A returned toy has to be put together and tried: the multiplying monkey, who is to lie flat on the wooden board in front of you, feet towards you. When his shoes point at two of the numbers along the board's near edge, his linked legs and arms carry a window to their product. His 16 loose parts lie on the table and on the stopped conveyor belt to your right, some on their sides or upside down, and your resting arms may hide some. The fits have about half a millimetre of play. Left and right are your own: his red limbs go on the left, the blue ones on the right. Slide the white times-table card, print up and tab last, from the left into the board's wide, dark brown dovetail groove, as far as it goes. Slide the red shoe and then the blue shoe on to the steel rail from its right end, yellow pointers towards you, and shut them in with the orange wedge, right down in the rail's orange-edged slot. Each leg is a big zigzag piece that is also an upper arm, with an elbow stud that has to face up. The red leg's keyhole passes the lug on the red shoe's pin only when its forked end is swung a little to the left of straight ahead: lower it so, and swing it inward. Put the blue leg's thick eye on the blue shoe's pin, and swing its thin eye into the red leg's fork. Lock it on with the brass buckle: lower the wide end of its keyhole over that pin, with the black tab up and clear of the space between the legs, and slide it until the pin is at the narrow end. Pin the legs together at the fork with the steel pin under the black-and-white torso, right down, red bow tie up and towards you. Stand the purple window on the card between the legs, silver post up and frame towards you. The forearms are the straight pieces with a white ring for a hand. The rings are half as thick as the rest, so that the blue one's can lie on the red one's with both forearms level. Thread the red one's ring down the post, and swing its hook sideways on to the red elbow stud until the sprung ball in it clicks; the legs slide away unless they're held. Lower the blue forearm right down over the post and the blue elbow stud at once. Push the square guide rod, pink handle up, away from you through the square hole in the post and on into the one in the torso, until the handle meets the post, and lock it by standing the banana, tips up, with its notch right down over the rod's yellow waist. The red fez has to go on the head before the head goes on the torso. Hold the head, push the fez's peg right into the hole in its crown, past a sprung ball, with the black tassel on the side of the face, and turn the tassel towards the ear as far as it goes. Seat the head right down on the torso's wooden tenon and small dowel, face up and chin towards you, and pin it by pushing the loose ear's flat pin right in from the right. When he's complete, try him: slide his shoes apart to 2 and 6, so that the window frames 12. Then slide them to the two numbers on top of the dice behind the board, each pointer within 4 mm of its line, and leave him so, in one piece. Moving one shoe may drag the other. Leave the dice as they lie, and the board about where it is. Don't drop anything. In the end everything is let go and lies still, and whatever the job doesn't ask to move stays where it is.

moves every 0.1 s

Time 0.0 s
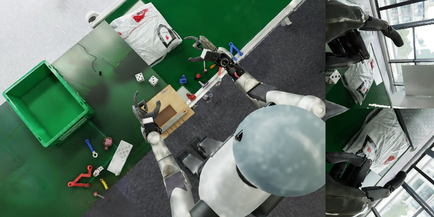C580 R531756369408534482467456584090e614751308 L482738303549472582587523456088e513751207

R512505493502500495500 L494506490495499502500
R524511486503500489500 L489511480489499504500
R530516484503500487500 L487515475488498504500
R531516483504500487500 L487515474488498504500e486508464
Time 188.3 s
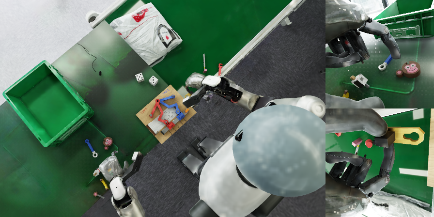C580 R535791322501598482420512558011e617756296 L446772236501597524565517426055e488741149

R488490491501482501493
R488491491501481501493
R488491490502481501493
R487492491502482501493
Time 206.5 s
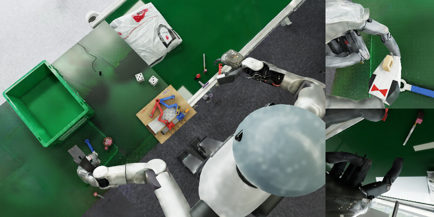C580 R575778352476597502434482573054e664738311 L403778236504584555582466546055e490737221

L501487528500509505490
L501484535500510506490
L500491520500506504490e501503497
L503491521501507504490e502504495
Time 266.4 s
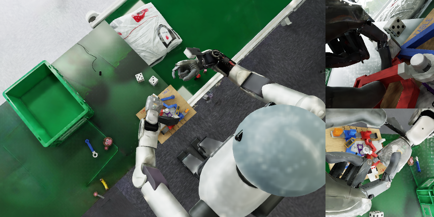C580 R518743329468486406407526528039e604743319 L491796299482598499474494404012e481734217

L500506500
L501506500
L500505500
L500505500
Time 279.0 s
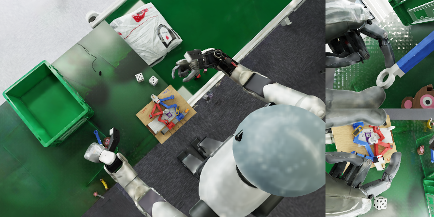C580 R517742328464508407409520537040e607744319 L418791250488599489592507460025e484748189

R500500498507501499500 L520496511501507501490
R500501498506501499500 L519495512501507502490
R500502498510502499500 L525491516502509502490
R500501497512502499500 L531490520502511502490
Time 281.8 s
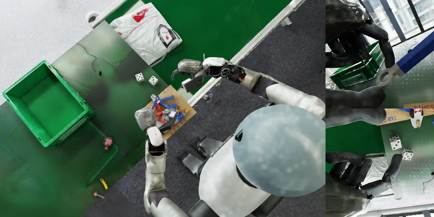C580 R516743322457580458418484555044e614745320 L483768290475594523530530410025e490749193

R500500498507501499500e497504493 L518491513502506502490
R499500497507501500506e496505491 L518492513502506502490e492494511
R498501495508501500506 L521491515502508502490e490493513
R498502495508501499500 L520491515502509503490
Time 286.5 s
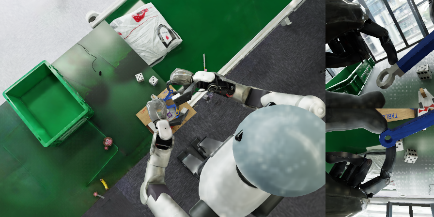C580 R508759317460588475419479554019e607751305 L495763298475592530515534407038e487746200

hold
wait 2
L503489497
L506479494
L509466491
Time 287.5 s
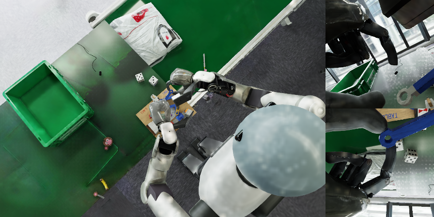C580 R508759317460588475419479554019e607751305 L499750294475592530515534407039e487746201

hold
R501512501496497499490 L490504489500498498500
R503524503493495498490 L481508479500495496500
R505529507492495497490 L476512473499494495500
R504518506495497498490 L485508482499496496500e507508480
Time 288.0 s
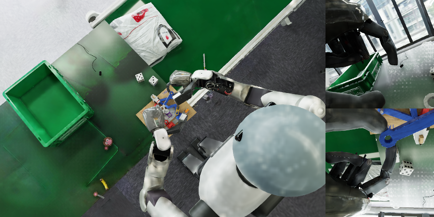C580 R509768317464586463414486550019e607750307 L491752287478593529522533408039e486748193

R503518506495497498490 L485509482500496497500e509507480
R503523505493495498490 L483510477500495495500
R505529507492495497490 L477513472499494495500
R503518505495497498490 L485508482500496496500
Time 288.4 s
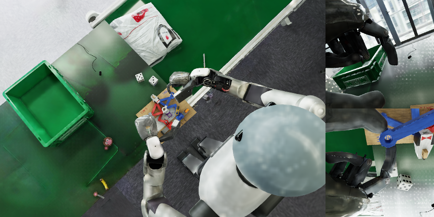C580 R510777318469583453411493545019e606749310 L484755278482594528530532410039e488749183

R503517505495497498490 L485509482499496496505
R503522504494496498490 L481509478500495496505
R504527506493496497490 L476511473500494496500
R501516504496497498490 L486508481499497497500
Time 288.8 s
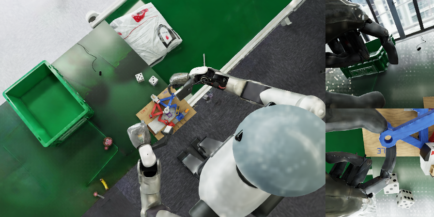C580 R512786319475579444408500540019e604747312 L476759270485595527538530412041e488749174

R499509503 L486509481499496496505e505500483
R498510501 L481509477500495495505e506499479
R500513500 L477512473499494495500
R499508500 L485509482499496497500
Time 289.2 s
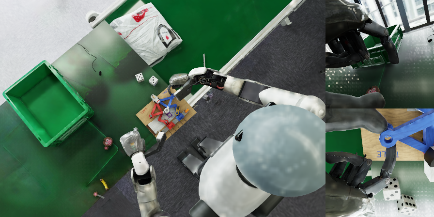C580 R512791320475579443408500540019e602746312 L469762262489596526545528415043e489748167

R499502501 L485509482499496497506
L481510477500495495506
L476513472499494495500
L485510481499496497500
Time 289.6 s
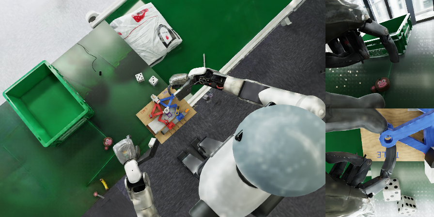C580 R512791320475579443408500540019e601746312 L461765254493597525552525418046e489747160

L485509482499496497507
L481510477500495495507
L478511474499494495505
L486509481499496497500
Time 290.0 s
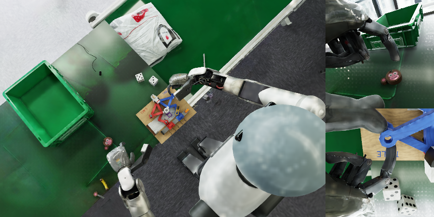C580 R511791320475579444408500540019e601746312 L454768246497597525559522422050e490745154

L488507485500497498507
L488507486500497497507
L488506486499497497505
L491505489499498498500
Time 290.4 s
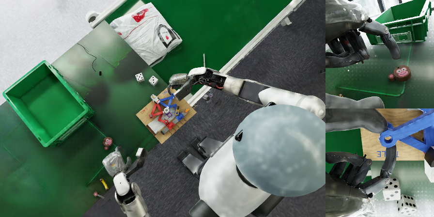C580 R511791320475579444408500540019e601746313 L449770241500597525562520424055e490743152

L493504491500498498500
L495504493
L496503494
L496503494499499499500
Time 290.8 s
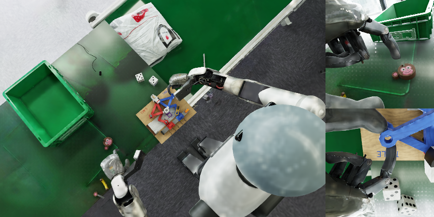C580 R511791320475579444408500540019e601746313 L447771238501597525564519425055e490743150

L496503494
L496503495500499499500
L496502495
L498502496500499499500
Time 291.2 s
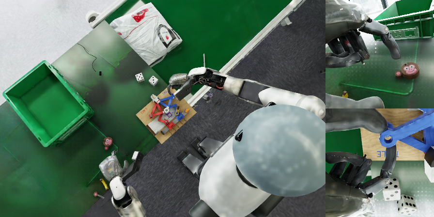C580 R511791320475579444408500540019e601746313 L446772236501597525565518426055e489742150

L499501498
hold
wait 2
R500503499499499500490
R500505499499498500490
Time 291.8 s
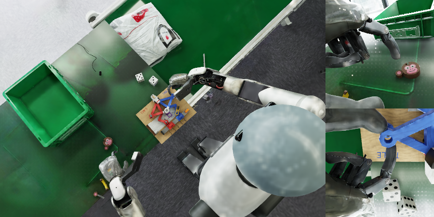C580 R512792320476578443408500539019e601746313 L445772236502597525565518426055e489742150

R499503500
hold
R499501500
R499504499
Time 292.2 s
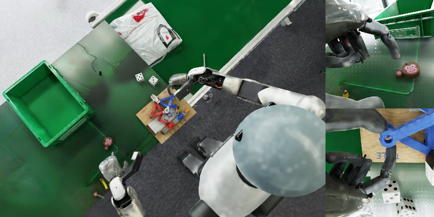C580 R512792320476578443408500538019e599745313 L445772236502597525565518426055e489742150

R500505499
R500504499
R500504499
R499504499
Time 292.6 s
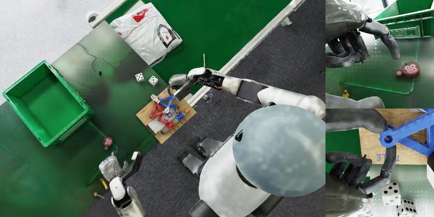C580 R512794320476578443408500538019e599745313 L445772236502597525565518426055e489742150

R499503499
hold
hold
hold
R500503500
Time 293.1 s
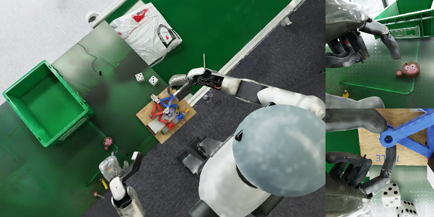C580 R511795320476578443408500538018e598744313 L445772236502597525565518426055e489742150

R500506500
R500507500
R500506500
R499505499
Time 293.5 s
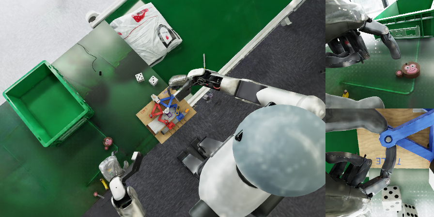C580 R512797320476578443408500538018e596744313 L445772236502597525565518426055e489742150

R499506499
R499504500
hold
hold
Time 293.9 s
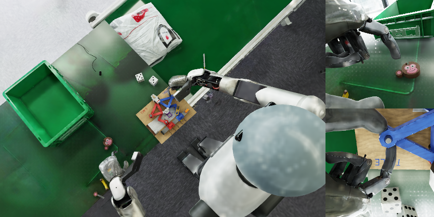C580 R511798320476578442408500538018e594743313 L445772236502597525565518426055e489742150

hold
hold
R501501500500500500521
R501501500500500500521
R501501500500500500512
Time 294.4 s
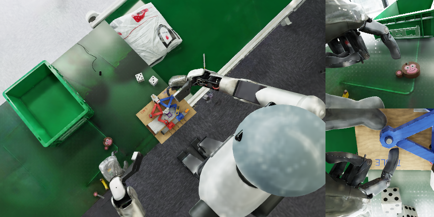C580 R511799320476578443408500538029e594743313 L445772236502597525565518426055e489742150

hold
hold
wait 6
R502485505
R504471509
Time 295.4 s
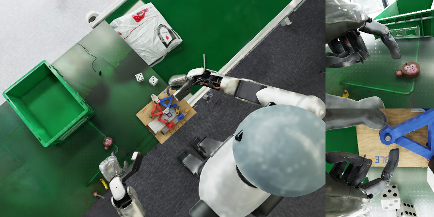C580 R511794321476578442407500538030e597744313 L445772236502597525565518426055e489742150

R516479518502506500500
R526493523503511499500
R521503514502507498500
R520508513502507499500
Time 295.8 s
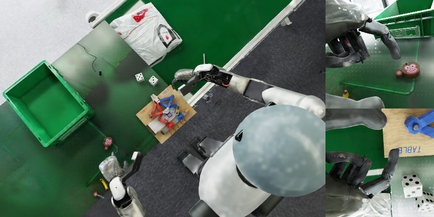C580 R518790328470580448412498547030e609748313 L445772236502597525565518426055e489742150

R523510518503511499500
R528513520503513498500
R528513519502512499500
R528513520503513499500
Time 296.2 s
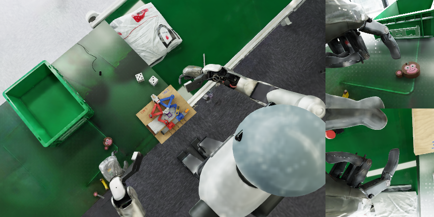C580 R528794336462582457422496562030e618751311 L445772236502597525565518426055e489742150

R528513520503512498500
R527513519502512499507
R528513521503513499507
R527513519503512498500
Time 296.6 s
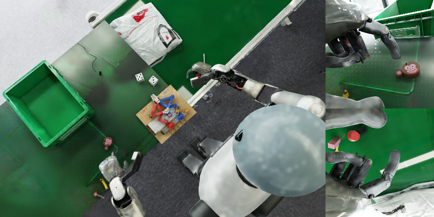C580 R539799345456584468434494575035e626753307 L445772236502597525565518426055e489742150

R527513519503512498505
R528513520503513499505
R527512519503512499500
R527513519502512498508
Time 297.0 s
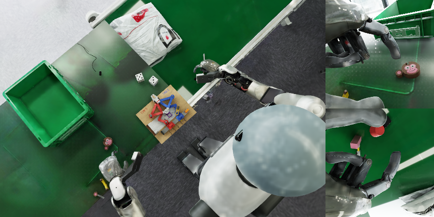C580 R549803353452586481449491585039e631753305 L445772236502597525565518426055e489742150

R527513520502512499508
R525512518503511499505
R516508510502507499500
R512506508501506499508
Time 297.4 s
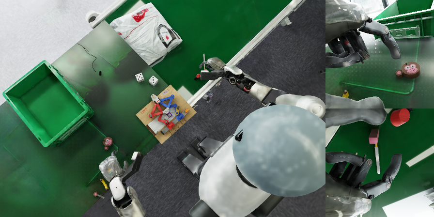C580 R557807359451586490461488591045e633754303 L445772236502597525565518426055e489742150

R512506510501506499508
R512506509501506499505
R510505507501505500500
R507505505500504500500
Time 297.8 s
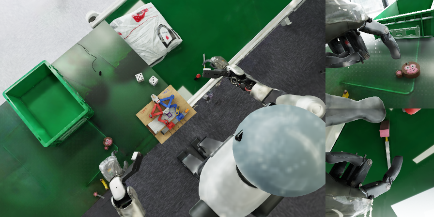C580 R562809363451587495468487594049e634754302 L445772236502597525565518426055e489742150

R505504503
R504502503500502500500
R504501504501503500500
R505503504501503499500
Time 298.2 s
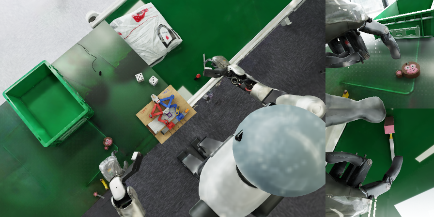C580 R564809365451587498471486595049e634754302 L445772236502597525565518426055e489742150

R505504503500503499500
R503502502
hold
hold
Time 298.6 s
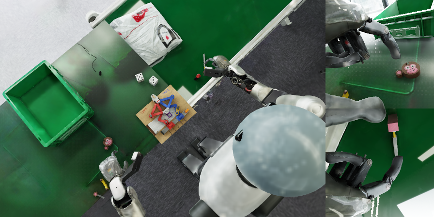C580 R565810366451587499473486595049e633754302 L445772236502597525565518426055e489742150

hold
hold
R499507500501500500486
R498513500501499499486
R495515500501499499481
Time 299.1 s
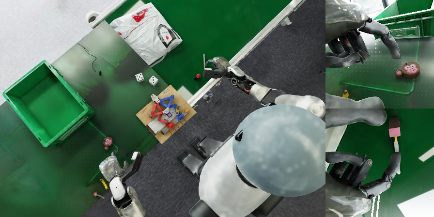C580 R565814365452588499472486595036e631754303 L445772236502597525565518426055e489742150

R493515502501499500488
R492514501501499500493
R491511501
R493505500500500500477
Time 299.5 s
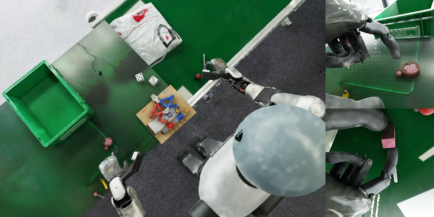C580 R563820365453588500472485595019e625753305 L445772236502597525565518426055e489742150

R495500501500500500477
R498499501500499500492
R498499500500499500492
R499499501500500500492
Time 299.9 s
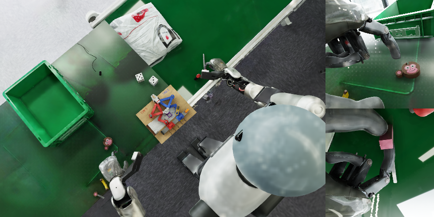C580 R563820365453588499472485595012e624753305 L445772236502597525565518426056e489742150

R499490501
R499481501
R503480500
R504481499
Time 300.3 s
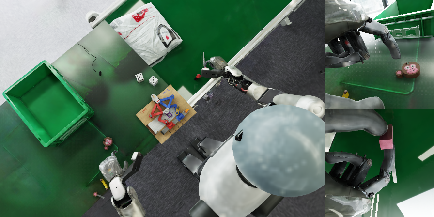C580 R562813366452588500472485595012e629754303 L445772236502597525565518426056e489742150

R503489500
R503498500
R503501500
R502500500
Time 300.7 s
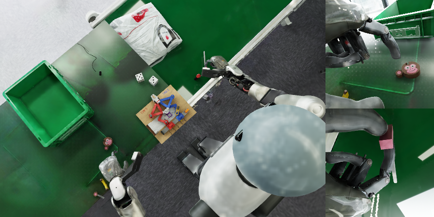C580 R562811366452588500472485595012e631754303 L445772236502597525565518426056e489742150

hold
hold
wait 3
R495483487500497500492
R490465474500494500492
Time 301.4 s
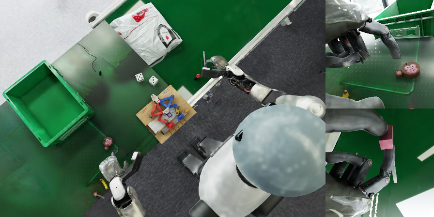C580 R561806363453588498470485594012e634754301 L445772236502597525565518426056e489742150

R488462464501492501492
R488468460500492500492
R487479461500492500492
R488487466500492500492
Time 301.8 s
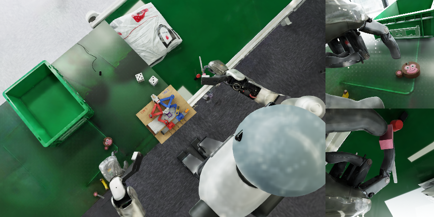C580 R555794348453588493459485590012e641754295 L445772236502597525565518426056e489742150

R488491467500493500492
R492494480500496500492
R492495478499496500492
R489492472500494500492
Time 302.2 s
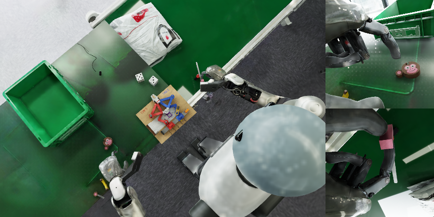C580 R552791338454588490453485587012e642754292 L445772236502597525565518426056e489742150

R486491465500493501492
R491495480500496501492
R491495479499496500492
R489493472500494500492
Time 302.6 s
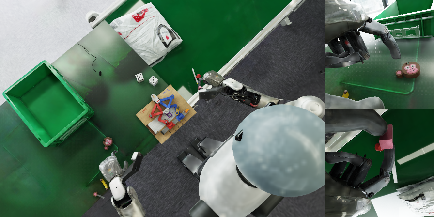C580 R548788328454588487446485583012e642755290 L445772236502597525565518426056e489742150

R486491465500493501492
R492495479499496500492e495503487
R491495479499496501492e493503486
R487493471500494501492
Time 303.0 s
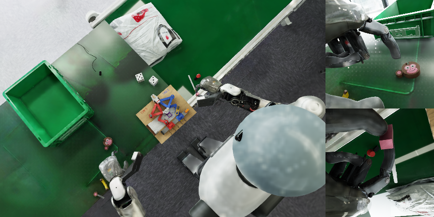C580 R544785318455588483440485579012e641756285 L445772236502597525565518426056e489742150

R485493464499493501492
R491495480499496501492
R491496479500496500492
R488495472500494500492e492502486
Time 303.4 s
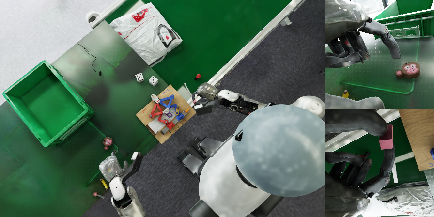C580 R540784307457588480434485574012e639756283 L445772236502597525565518426056e489742150

R485493465499493501492e489502483
R490495478499496501492
R491495479500496501492
R488495472500494500492
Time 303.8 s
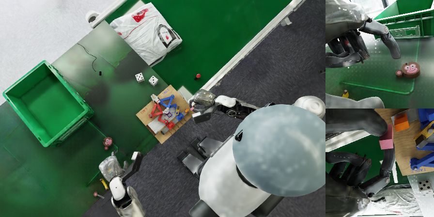C580 R536782297459588476429485569012e636757278 L445772236502597525565518426056e489742150

R485493465499493501492
R490495480500496501492
R490498480500496501492e491500487
R487500472500494500492e489500485
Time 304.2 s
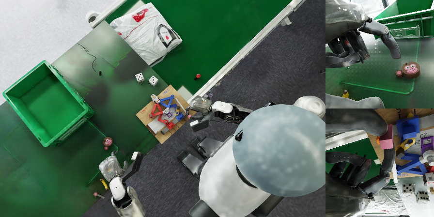C580 R531781287460588474424485563012e633757275 L445772236502597525565518426056e489742150

R485500464498493501492
R491500479499496501492
R493505485500497501492
R492509484501496500492
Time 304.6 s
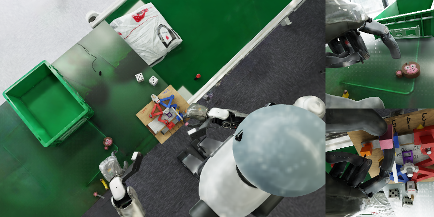C580 R528783277462588470420485558012e630757272 L445772236502597525565518426056e489742150

R492509482500496500492
R492505486500497501492
R494504489
R495505495
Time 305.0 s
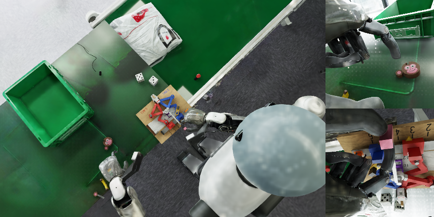C580 R526787272463588469418485555012e628757271 L445772236502597525565518426056e489742150

R497506498
R498505499
R498505499e499501507
R498505499e499501508
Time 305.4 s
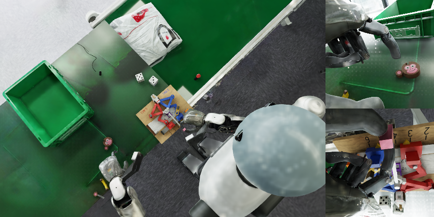C580 R526789272463587468418485555012e628757272 L445772236502597525565518426056e489742150

R499506501
R499505500
R499502499
hold
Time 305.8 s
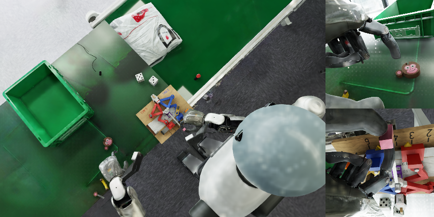C580 R526791272463588469418485555012e628757273 L445772236502597525565518426056e489742150

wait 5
R498499503
R497499506
R498500505
R499500502
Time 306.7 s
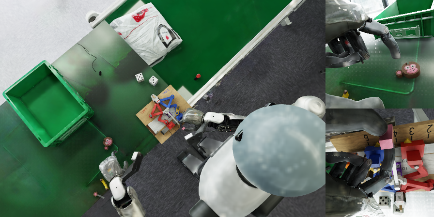C580 R525790273463587469418484555012e627757274 L445772236502597525565518426056e489742150

R499500502
R497500504
R497500504
R496500504
